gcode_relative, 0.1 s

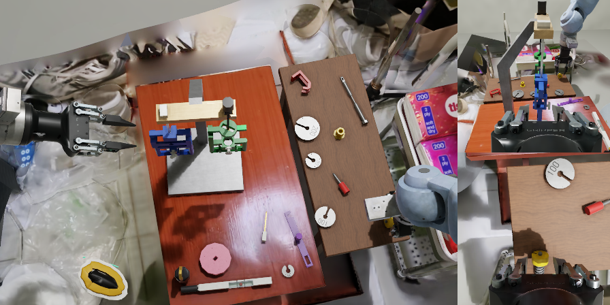R 317 -376 29, 4 -7 -100, 100 1 4, 41. L 486 134 308, -5 -87 -50, -100 6 0, 38. Camera 108 6 1352, 30 -4 -95, -13 -99 0

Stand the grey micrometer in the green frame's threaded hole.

T1 G91 G1 X0.1 Y0.2 Z-2.9 A0.0 B0.0 C0.0 S42.0
